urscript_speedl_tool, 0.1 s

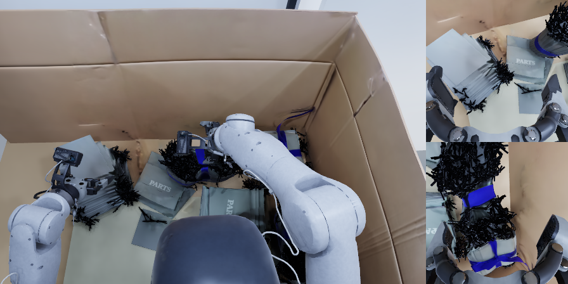R -24 907 480, -38 85 36, 4 -37 93, 121. L -366 890 372, 18 59 79, 97 0 -23, 121. Camera 1226, 0 88 47, 100 0 0

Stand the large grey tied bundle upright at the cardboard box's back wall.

speedl(in_tool([-0.011, -0.022, 0.080, 0.10, -0.02, -0.36]), a=5) # right
rq_move(0) # right
speedl(in_tool([0.000, 0.000, 0.000, 0.00, 0.00, 0.00]), a=5) # left
rq_move(0) # left
